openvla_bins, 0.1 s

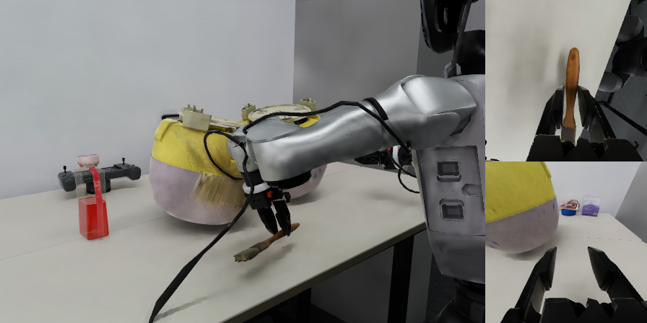R 321 -11 1076, -72 2 69, 68 -16 71, 45. L 69 121 718, 39 88 27, 80 -18 -58, 17. Camera 319, 0 -98 -21

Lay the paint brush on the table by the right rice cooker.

128 128 128 128 128 128 141 145 122 143 137 152 133 0
